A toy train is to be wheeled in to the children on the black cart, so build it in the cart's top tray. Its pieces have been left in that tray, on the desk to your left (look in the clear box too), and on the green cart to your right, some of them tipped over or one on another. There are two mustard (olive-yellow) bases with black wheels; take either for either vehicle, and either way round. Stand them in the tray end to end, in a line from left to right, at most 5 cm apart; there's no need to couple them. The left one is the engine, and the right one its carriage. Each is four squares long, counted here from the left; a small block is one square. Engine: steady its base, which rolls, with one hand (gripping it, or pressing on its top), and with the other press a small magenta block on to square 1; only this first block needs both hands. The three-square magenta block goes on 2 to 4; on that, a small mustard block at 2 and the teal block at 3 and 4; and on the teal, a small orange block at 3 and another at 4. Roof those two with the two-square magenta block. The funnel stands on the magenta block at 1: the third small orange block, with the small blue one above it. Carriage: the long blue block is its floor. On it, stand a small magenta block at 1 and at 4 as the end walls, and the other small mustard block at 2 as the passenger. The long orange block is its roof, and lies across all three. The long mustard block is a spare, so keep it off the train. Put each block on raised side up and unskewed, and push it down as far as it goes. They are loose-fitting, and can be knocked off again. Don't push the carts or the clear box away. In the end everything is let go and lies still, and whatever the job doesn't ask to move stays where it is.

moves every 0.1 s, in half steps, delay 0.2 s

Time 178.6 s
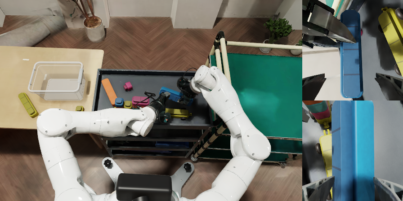C563 R543749380468594514533497594049e593692299 L525740373550555567470583453067e418681315

R495490490496500504490
R498490494e504480498
R498492500e504480498
R500492502
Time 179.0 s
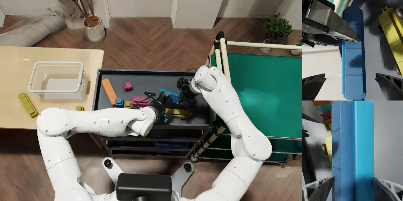C563 R542748378467594511534501594049e593692298 L525740373550555567470583453067e418680316

R498494500
R498492502
R498492502
R498494500
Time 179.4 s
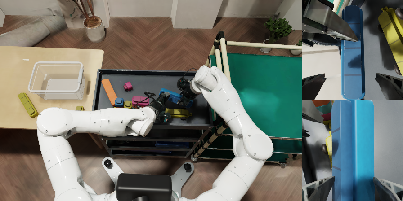C563 R542748378467594511534501594049e594690298 L525740373550555567470583453067e418680316

hold
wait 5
L515514515
L526526529
L527532527
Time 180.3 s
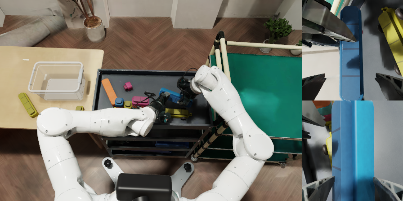C563 R542747378467594512533500594049e594689298 L525740373550555567470583453067e419680316

L521524517
L517518515
L513516515
L511514513
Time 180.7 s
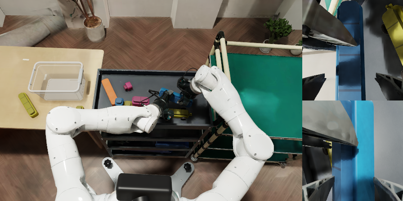C563 R542747378467594512533500594049e594689298 L530745378550555567470583453067e425682318

L509512512
L509510512
L507510510
L507510510
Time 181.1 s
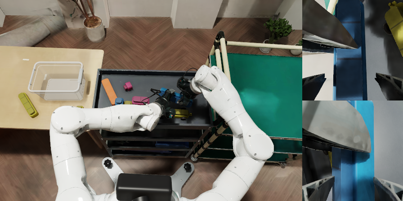C563 R542747378467594512533500594049e594689298 L532747381550555567470583453067e427684319

L507510510
L504508506
L502504502502498500460
L500502502502498500460
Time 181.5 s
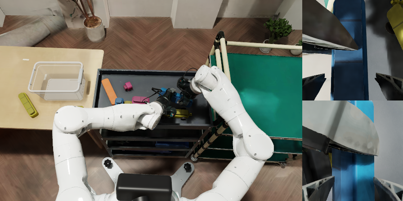C563 R542747378467594512533500594049e594689298 L533748383550555567470583453067e429685320

L500502500500500500460
L500502500500500500460
L500502500500500500460
L500502500500500500460
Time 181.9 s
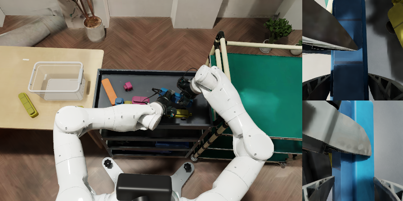C563 R542747378467594512533500594049e594689298 L533749383550555567471584454042e430685320

hold
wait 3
R498500500500500500519
R498500500500500500519
R500500500500500500516
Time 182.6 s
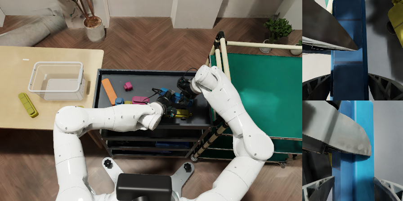C563 R542747378467594512534500594049e594689298 L533749383550555567471584454042e430685320

hold
hold
hold
hold
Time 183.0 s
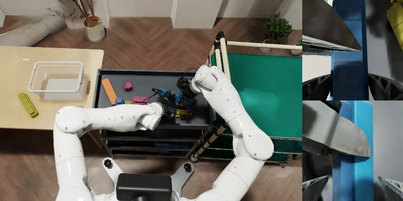C563 R542747378467594512533500594066e594689298 L533749383550555567471584454042e429685320

R512474495 L493488488
R522446493 L485480477498500500490
R520452497 L483482483
R531470484507498514500 L486496493486494501490
R546474467511496527500 L489508491472490502490
R537486478507498520500e541498450 L496500496482494501490
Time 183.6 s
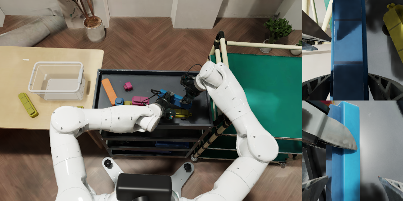C563 R545738376464593512533500594066e596686296 L531747379549557565470582451042e427684319

R529490476507496518500e532496456 L500506496482494501490
R544486468509494526500 L502518492474492501490
R547492475507498520500 L504510496482494501490
R539492472507498520500 L504512496482494501490
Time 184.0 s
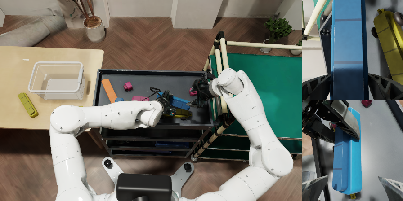C563 R553734371448584517530499595066e606687285 L530750377545569557473571435042e428682319

R544484466509494528500 L502520492474492501490
R547492473505498520500 L502514496480494501490
R543492474505498520500 L504518494480494501490
R546486467509496526500 L504522492476492501490
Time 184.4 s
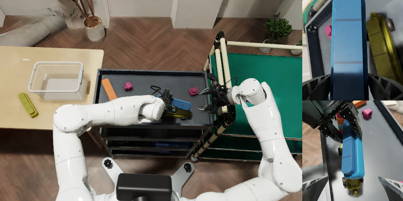C563 R563731365434573521528497596066e612689273 L530753376542578548476560424042e431682320

R549492473507500520500 L506518494480494501490
R519500489502500508500 L506520492476494501490
R504502498 L505526490470492502490
L506528492468490502490
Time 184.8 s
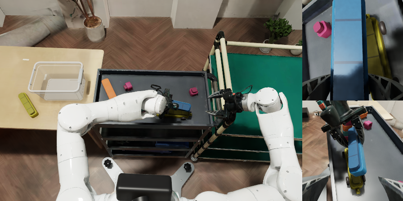C563 R571728360425561523526496596066e614689266 L530757375539585536479546414042e435683321

L507530490468490502490
L506518496480494501490
L506516496484496501490
L504518492480494501490
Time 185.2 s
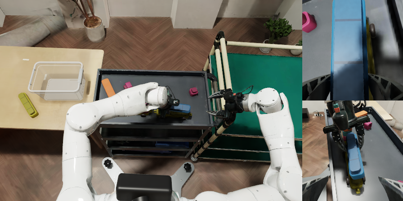C563 R571728360424561523526496596066e614689266 L531762373536591519485526405042e441684322

L504520494480494501490
L504512496488498501490
L502512496490498501490
L502512494486496501490
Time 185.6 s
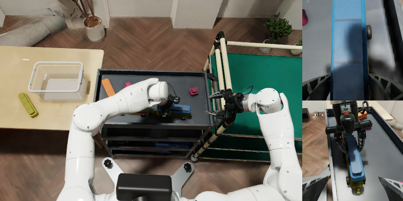C563 R571728359424561523526496596066e614689266 L531765372535593509488514402042e446685322

L502516496484494503490
Re500488500 L504514496484496501490
Re500488500 L504512494488498501490
L502508498
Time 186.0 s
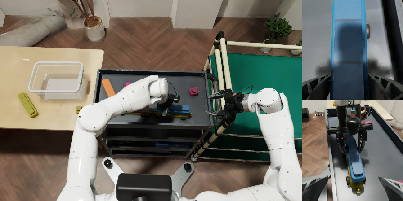C563 R571729359424561523526496597066e614689266 L531767372534594500491503400042e450687322

L502504498
hold
hold
hold
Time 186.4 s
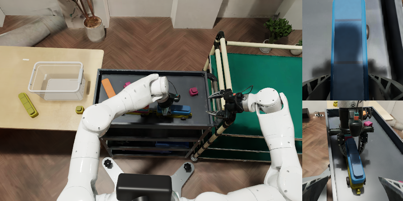C563 R571728359424561523526496597066e614688266 L532768371533594497492500400042e452687322

hold
hold
hold
L502506498
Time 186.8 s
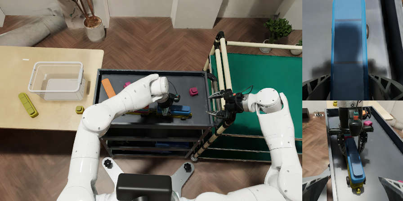C563 R571729359424561523526496596066e614688266 L531768371533594497492500400042e452688322

L502512496502500498490
L502516498
L498516500
L496514504
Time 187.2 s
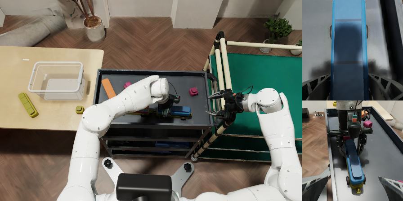C563 R571729359424561523526496596066e614688266 L532770370534594497492500400042e452688322

L496516504
L494520504
L492524502
L490526501
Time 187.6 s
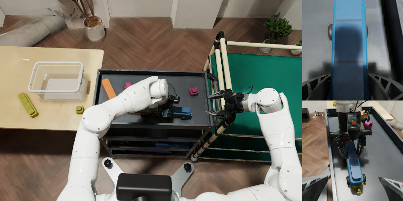C563 R571729359424561523526496596066e614688266 L532771371535594497491500400042e452690322

L490524499
L488524499
L488524499
L488524499
L488524499
L488524499
L488522499
L488522499
L488522499
L488522499
L488522499
L488522499
L488522499
L490510499
L490498499
L490488499
L494476500
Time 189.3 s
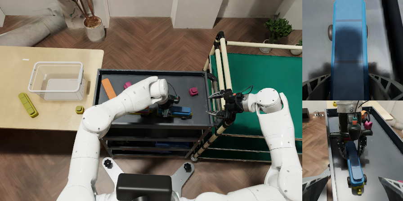C563 R571729359424561523526496596067e614688266 L533771371536593498492501400042e452690322

L498480504
L500490504
L498498502
L498498502
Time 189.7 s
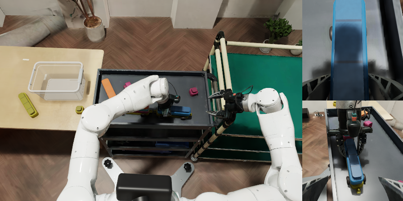C563 R571729359424561523526496596067e614688266 L532769370534594497492500400042e451688322

L498498502
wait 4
L502506502498500496490
L502512502498498494490
L500520500
L500520498
L500516498
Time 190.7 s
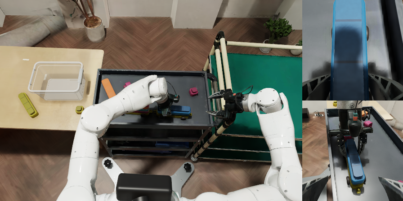C563 R571729359424561523526496596067e614688266 L532769371536593497493500400042e451689322

L500516496
L498518498
L496520498
L496514498
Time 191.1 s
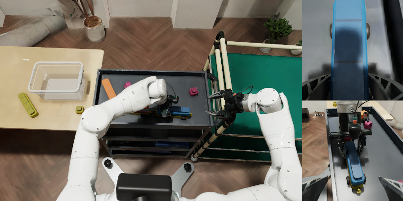C563 R571728359424561523526496596067e614688266 L532772371537593497493500400042e451691322

L498508498
L498506498
L498506498
L498506498
L498506498
L498506500
L498506500
L498504498
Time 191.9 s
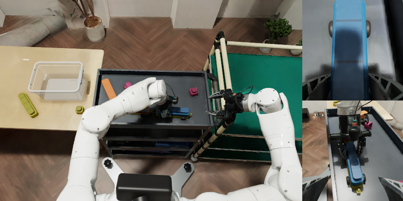C563 R571728359424561523526496596067e614688266 L532774371537593497493500400042e451692322

L498504498
L498504498
L498504498
L498504498
L498504498
L498504498
L498504498
L498504498500500500516
L498504498500500500516
L498504498500500500514
L500496502
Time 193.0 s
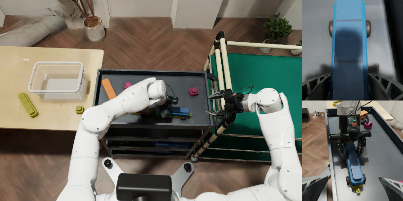C563 R571728359424561523526496596067e614688266 L531774371537593497493500400049e451692322

L502496502
L502496502
hold
L500462502
L498426502
L483410527498490496506
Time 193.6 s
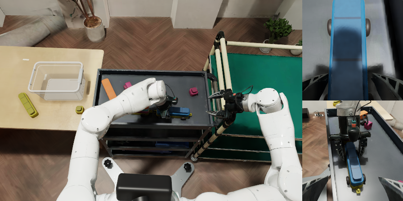C563 R571728359424561523526496596067e614688266 L531774371537593497493500400057e450691322

L467416548496480492506
L457438558496478492500
L457458556496482494500
L459468552496484494500
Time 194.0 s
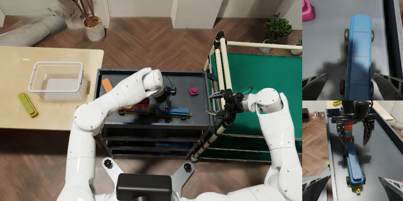C563 R571728359424561523526496596067e614688266 L527758376540592498501498400062e447685322

L459472550498484494500
L455474551500484494500
L455476549498486492500
L448484547500486492500
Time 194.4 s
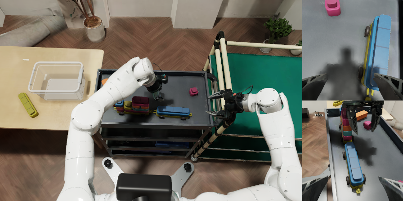C563 R571728359424561523526496596067e614688266 L519751387543590501513495401062e445683322

L444492543502486492500
L442494539500486492500
L434502534502486492500
L433508526503488490500
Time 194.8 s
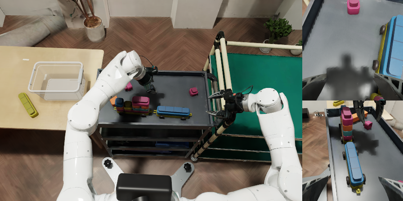C563 R571728359424561523526496596067e614688266 L508748396548588506522495403062e441683322

L429512522503488490500
L427514520504488492500
L427518518506488492500e439530483
L427520516505488490500e441534481
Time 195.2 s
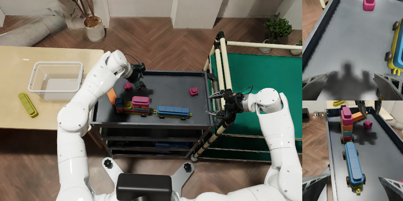C563 R571728359424561523526496596067e614688266 L496748402553584513530496405062e432685320

L425530512503486490500
L427530512505486490500
L436526509505488490500
L454520504504492494500
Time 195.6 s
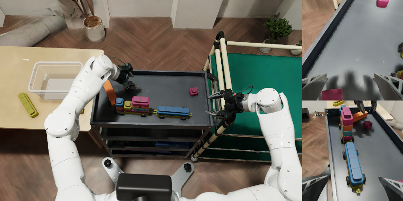C563 R571728359424561523526496596067e614688266 L482752406557579521537498407062e422690317

L468522504504492494500
L476522503504492494500
L474526501502494494500
L480518503504494494500
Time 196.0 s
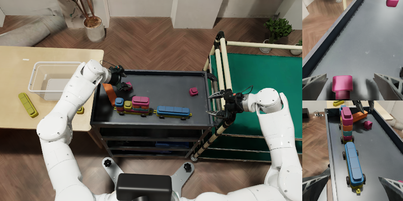C563 R571728359424561523526496596067e614688266 L474756408559575528543500410062e415694313

L482516503504494496500
L486514501
L488514501502496496500
L490512501
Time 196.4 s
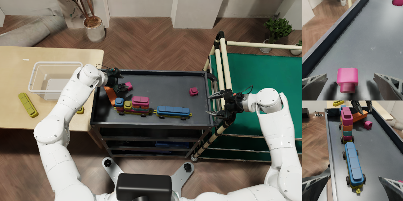C563 R571728359424561523526496596067e614688266 L470759409561573533546501411062e412696311

L488514499500496496500
L492510502
L496508500
hold
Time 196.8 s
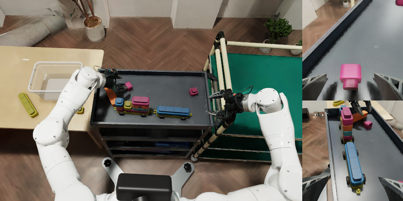C563 R571728359424561523526496596067e614688266 L468761409561571535549501413062e411698310

L504500498
L504500498
L504500498
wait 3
L512528507500502500500
L525554515
L531562510498504502500
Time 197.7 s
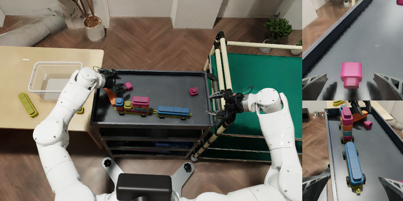C563 R571728359424561523526496596067e614688266 L468762410562570535549501413062e412699311

L532556508
L529556512
L524546507
L520532501
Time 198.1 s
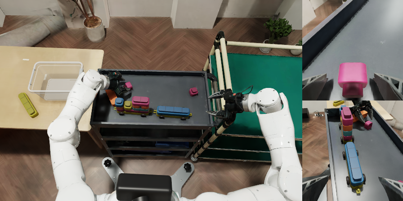C563 R571728359424561523526496596067e614688266 L472772413562570535548501412062e422703314

L510514499500502500460
L502506500500500502460
L498502500500500502460
L496500500500500500460
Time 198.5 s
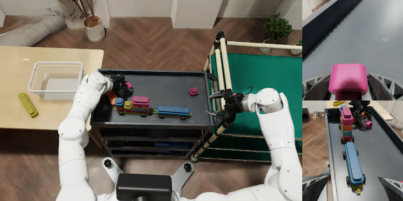C563 R571728359424561523526496596067e614688266 L475778413563570534547501412045e428706316

L494500502500500500460
L498500502500500502460
L504472500504504504490
L506442500508510504490
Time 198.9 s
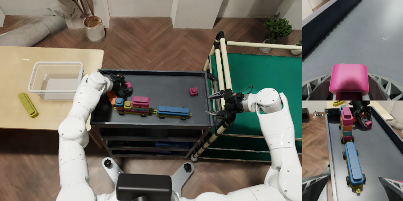C563 R571728359424561523526496596067e614688266 L475778413562570534547501412041e428706316

L500440506516520505490
L502458506521526509490
L514470503521528511490
L524468503523530511490
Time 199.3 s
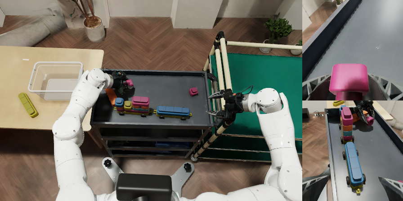C563 R571728359424561523526496596067e614688266 L477769413564570532536510407041e425702316

L528470500523530511490
L530472498523530511490
L532474496523532509490
L534474494523532509490
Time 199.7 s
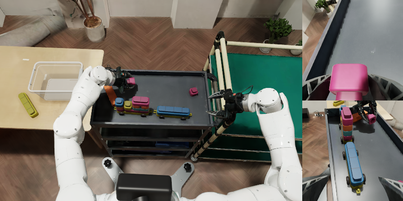C563 R571728359424561523526496596067e614688266 L481764413565570530514527405041e426699317

L534478494523530509490
L536476494523530509490
L536480494523530509490
L540480492523530509490e516498505
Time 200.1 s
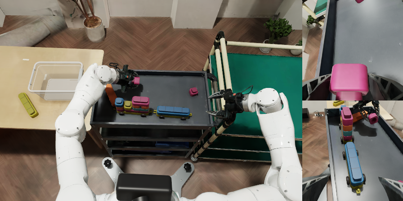C563 R571728359424561523526496596067e614688266 L488759411567570526490543410041e428696318

L540482490523530509490e514500503
L541484486520532507490
L539486488520530507490
L542484490522530507490
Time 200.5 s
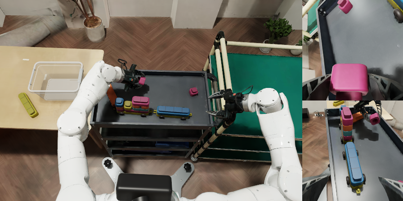C563 R571728359424561523526496596067e614688266 L496756409568570522467556424041e431695319

L541484486522532507490
L543484484522530507490
L543486482524530507490
L543486480524532507490
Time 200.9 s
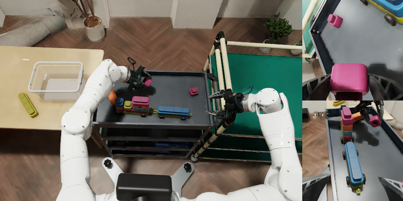C563 R571728359424561523526496596067e614688266 L504753406569570517449564444041e434694320

L541488480522530507490
L543486478522530507490
L543488476522532507490
L543488476524532507490
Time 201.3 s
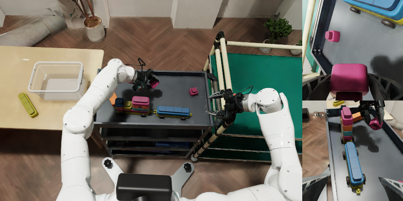C563 R571728359424561523526496596067e614688266 L513751401569571514435569469041e436691321

L543492476524530507490
L543492474524530507490
L543492474524530505490
L543492472522532505490
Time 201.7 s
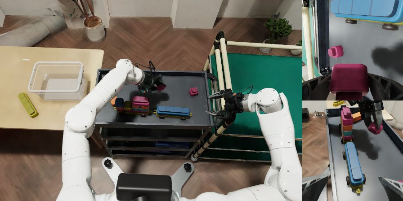C563 R571728359424561523526496596067e614688266 L522750396568572511428569497041e438689321

L539496472522530505490
L541498474524530505490
L539500474524530505490
L539500474524530503490
